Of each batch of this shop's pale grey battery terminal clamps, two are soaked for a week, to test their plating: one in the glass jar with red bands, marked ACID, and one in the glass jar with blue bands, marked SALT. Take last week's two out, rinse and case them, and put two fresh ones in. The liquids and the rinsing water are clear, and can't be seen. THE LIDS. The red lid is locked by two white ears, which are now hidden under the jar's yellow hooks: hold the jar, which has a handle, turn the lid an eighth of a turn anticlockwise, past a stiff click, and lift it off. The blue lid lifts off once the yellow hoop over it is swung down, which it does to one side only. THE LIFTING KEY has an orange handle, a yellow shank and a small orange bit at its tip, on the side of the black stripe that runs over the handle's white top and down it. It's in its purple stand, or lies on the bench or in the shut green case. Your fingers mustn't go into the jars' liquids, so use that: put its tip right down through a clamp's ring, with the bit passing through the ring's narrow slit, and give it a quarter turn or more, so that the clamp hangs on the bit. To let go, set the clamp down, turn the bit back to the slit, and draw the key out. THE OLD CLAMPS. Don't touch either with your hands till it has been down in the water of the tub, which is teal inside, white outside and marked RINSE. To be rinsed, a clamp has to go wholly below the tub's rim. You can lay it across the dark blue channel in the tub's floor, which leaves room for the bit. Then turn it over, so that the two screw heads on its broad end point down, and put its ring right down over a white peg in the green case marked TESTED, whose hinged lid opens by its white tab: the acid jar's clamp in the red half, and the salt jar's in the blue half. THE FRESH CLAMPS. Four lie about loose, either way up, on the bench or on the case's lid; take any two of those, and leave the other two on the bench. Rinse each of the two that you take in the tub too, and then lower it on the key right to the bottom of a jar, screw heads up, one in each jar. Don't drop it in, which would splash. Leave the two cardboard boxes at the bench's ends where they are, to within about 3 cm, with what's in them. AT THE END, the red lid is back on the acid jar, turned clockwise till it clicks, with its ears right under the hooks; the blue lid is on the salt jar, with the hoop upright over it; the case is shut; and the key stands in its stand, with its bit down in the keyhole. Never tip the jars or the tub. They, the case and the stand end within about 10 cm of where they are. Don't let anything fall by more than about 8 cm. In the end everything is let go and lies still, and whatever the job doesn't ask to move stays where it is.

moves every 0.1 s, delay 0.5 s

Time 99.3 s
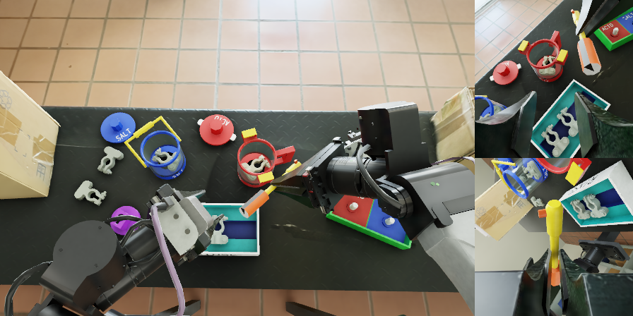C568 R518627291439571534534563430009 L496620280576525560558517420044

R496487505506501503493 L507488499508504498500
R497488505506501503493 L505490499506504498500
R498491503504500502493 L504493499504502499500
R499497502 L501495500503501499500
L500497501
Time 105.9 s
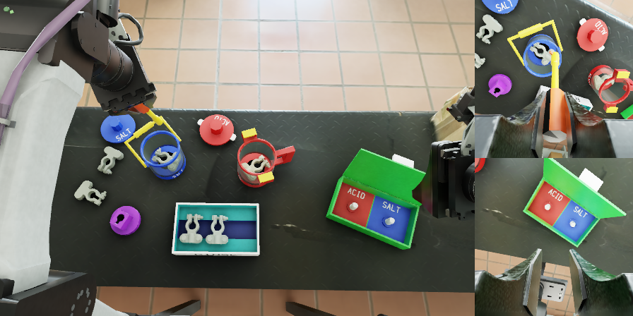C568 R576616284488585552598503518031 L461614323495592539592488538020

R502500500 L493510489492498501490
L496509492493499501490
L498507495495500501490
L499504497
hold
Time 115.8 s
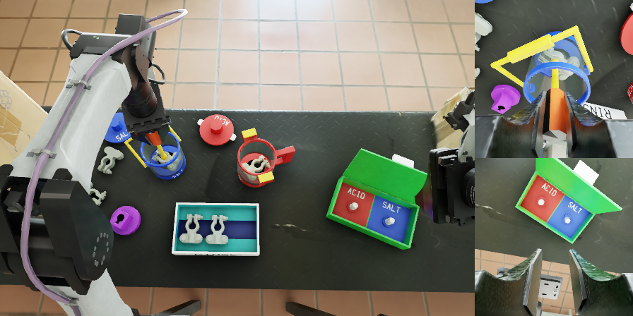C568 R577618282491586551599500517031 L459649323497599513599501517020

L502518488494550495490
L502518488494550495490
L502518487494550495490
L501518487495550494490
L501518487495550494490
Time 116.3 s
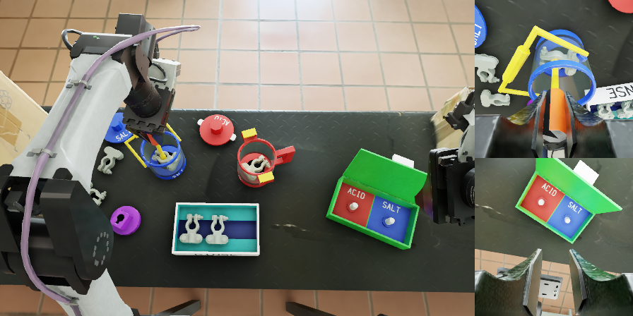C568 R577618282491586551599500517031 L460649322509599511591497458020

L501518487495547495490
L501518487495544495490
L502518487495536496490
L501518488494529496490
L501518488494520497490
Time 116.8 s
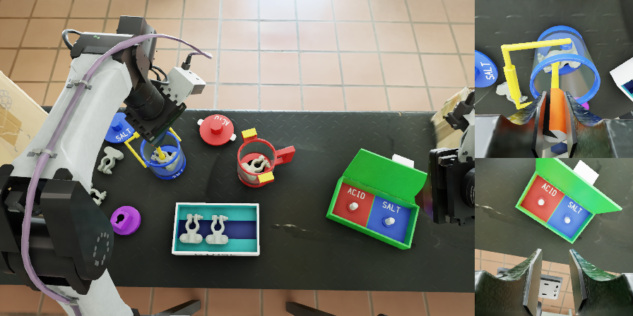C568 R577618282491586551599500517031 L461649321516599505559494420020

L501518489494513497490
L502510490496508498490
L502502490499506498490
L502494491502505498490
L502485492504505497490
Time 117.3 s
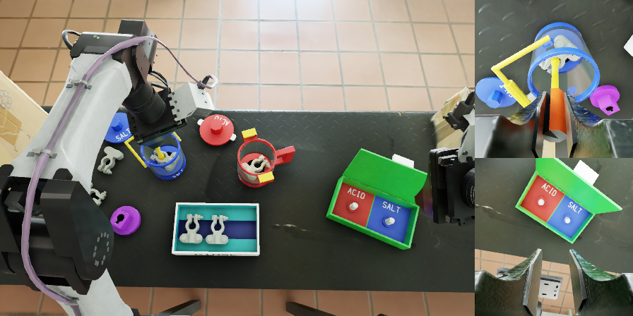C568 R577618282491586551599500517031 L461649320519598499524494403020

L502479493505504498490
L501473494505503498490
L501475494503502499490
L502478494501501500490
L501481494
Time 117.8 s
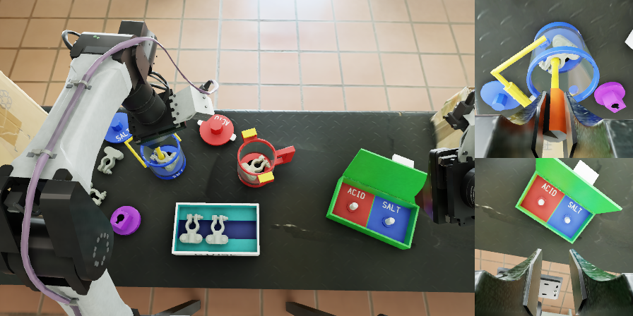C568 R577618282491586551599500517031 L461649320520598499521495402020

L501485494
L499489493
L499490493
L499490493
L499491494
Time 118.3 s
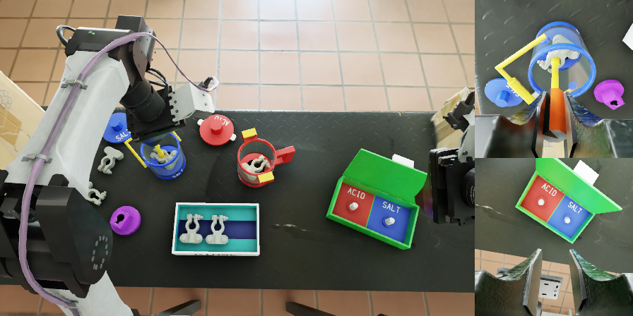C568 R577618282491586551599500517031 L461645320520598500520496402020

L499491496
L499491497
L499492499
L499495500
hold
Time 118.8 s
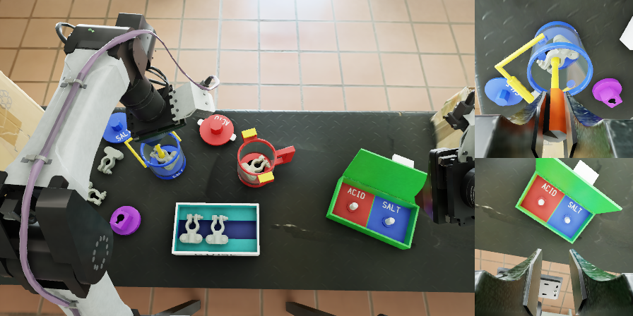C568 R577618282491586551599500517031 L461645319520598498520494402020

hold
L500502501
L500502501
L500502501
hold
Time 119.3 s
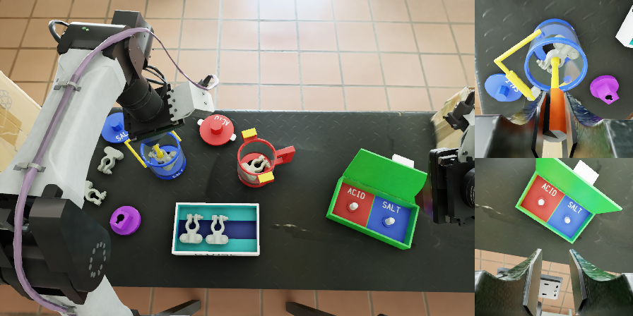C568 R577618282491586551599500517031 L461642318520598500520496402020

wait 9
L500492498501500500490
L500482496
L501472497503500499490
L501463498506500499490
L501459495508500498490
L501457492509500498490
L501455490513502498490
L501455488515503498490
L514456480516511498490
L526460473517519497490
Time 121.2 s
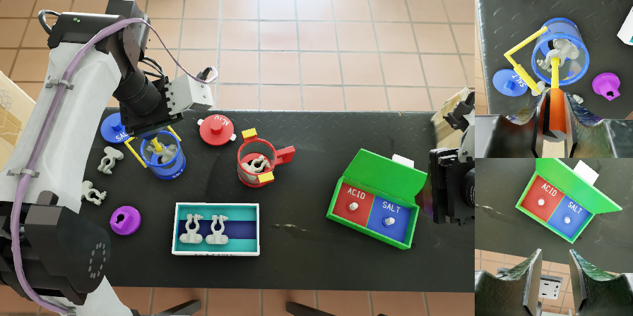C568 R577618282491586551599500517031 L461634319521598506520502402020

L541466466516527497490
L548469463517532497490
L553478462514536496490
L555487461512537496490
L555501462506538499490
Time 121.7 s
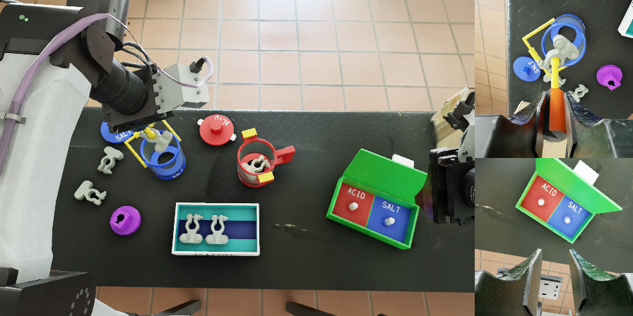C568 R577618282491586551599500517031 L464617313523595522512519403020

L555512463502537501490
L551529467495535506490
L545542468489531510490
L538551473485526514490
L532561477482523518490
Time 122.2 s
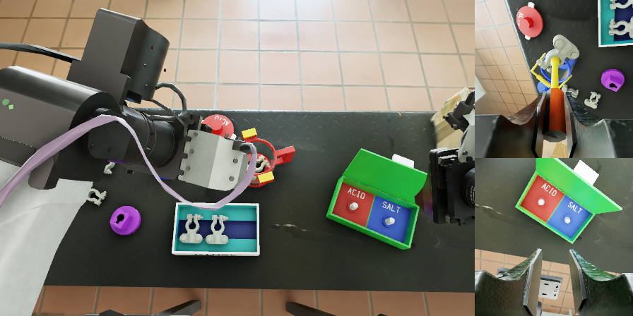C568 R577618282491586551599500517031 L483609293534591522468533412020

L522556484485517516490
L513547488488512514490
L506534494493506509490
L503528498495503506490
L500527499496502505490
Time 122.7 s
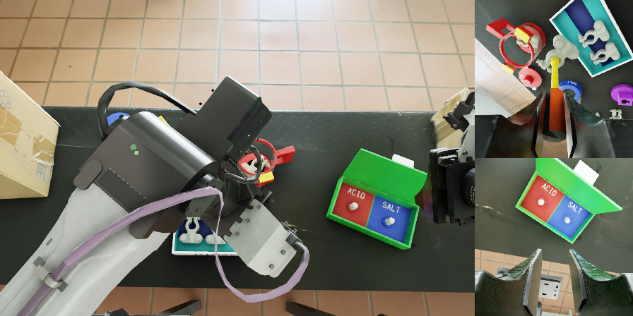C568 R577618282491586551599500517031 L502622279527596498430518431020

L500527500496501504490
L501522500497501503490
L501517501497500502490
L501513501498500502490
L501512500497500502490
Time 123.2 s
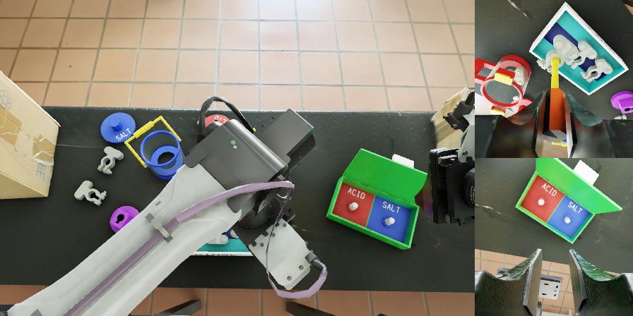C568 R577618282491586551599500517031 L505634276515598486421503438020

L500512500497500503490
L500512499497500503490
L500510499497500502490
L499506499
hold
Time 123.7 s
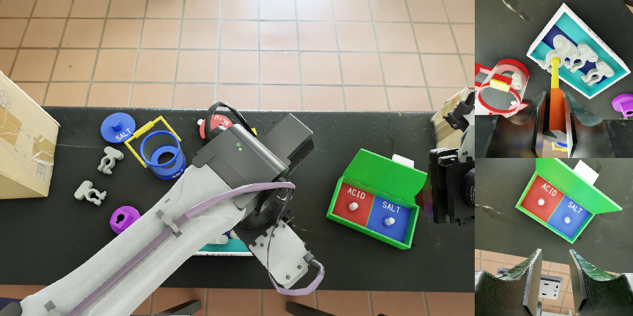C568 R577618282491586551599500517031 L506636276514598485421502439020

hold
hold
hold
L501505500
L502509501
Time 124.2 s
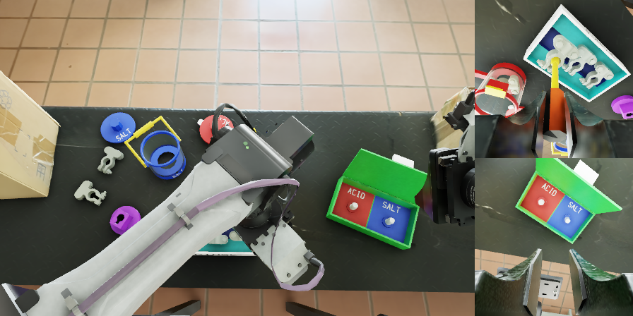C568 R577618282491586551599500517031 L505639276512598483421499439020

L502512501
L503513502
L504513502
L504513502
L503513501
L501513500
L502508500
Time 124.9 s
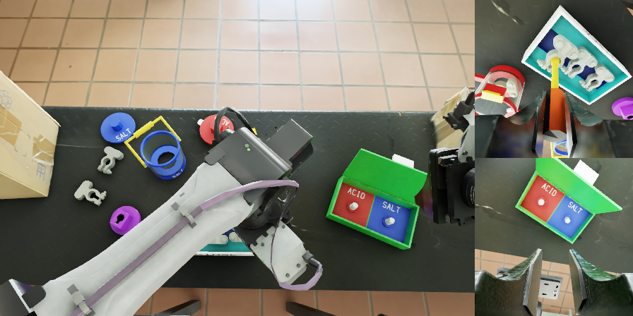C568 R577618282491586551599500517031 L505643276511598482421498439020

L502503501
L502499501
hold
hold
hold
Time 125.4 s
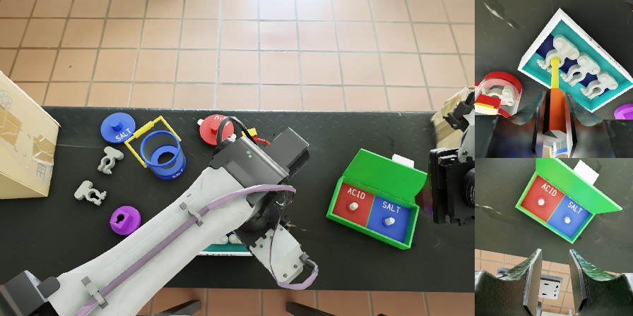C568 R577618282491586551599500517031 L505648276511598482421498439020

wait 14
L501508500497500502490
L501517501495500505490
L500517500495487506490
L500516500495474508490
L499516502497463509490
L497516504498457510490
L497516505498454510490
L496516505499452511490
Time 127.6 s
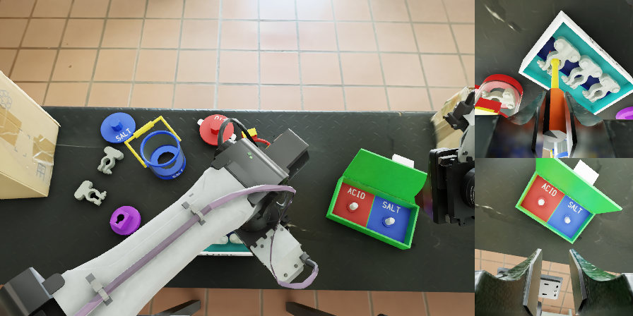C568 R577618282491586551599500517031 L506649276512598482424498435020

L496516505499451511490
L496516506500450511490
L495516506500450511490
L495516506500450512490
L494516506501450512490
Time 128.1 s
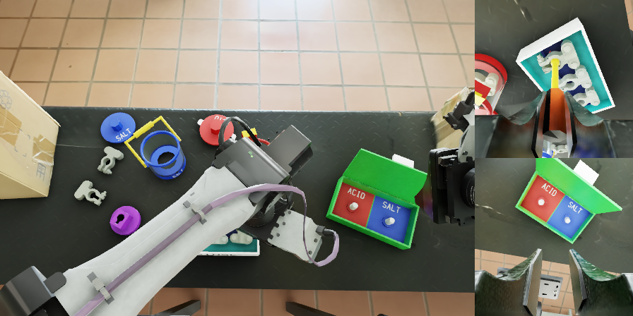C568 R577618282491586551599500517031 L507649277517598488459496409020

L493516505501450512490
L493516505501453511490
L493516505501455511490
L492516504501464510490
L492516503500471510490
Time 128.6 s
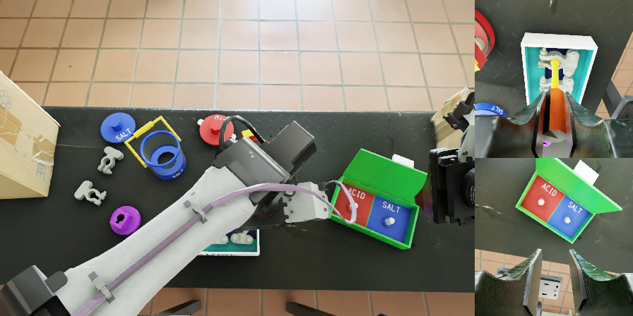C568 R577618282491586551599500517031 L508649278518598498515495401020

L492516503499481510490
L492516502499488509490
L492508503501492507490
L493500503503495504490
L491492502504496503490
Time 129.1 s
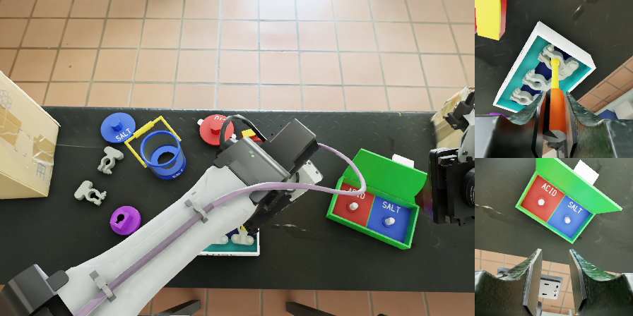C568 R577618282491586551599500517031 L509649279515599506558497419020

L490484501506497501490
L490478501506497501490
L491474501505497502490
L492474501503497504490
L492473502502497504490
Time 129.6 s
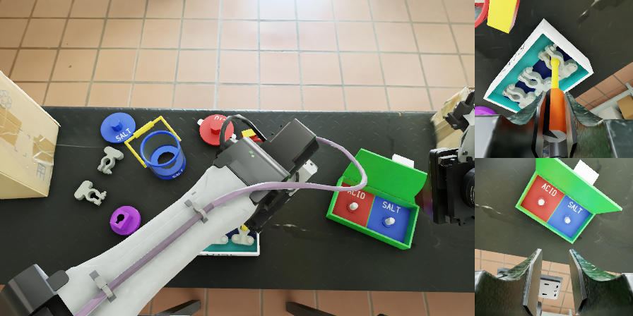C568 R577618282491586551599500517031 L509649280514599508565497424020

L495474503501499504490
L497479502500501504490
L496486501499501504490
L494494500499500505490
L493499500499500506490
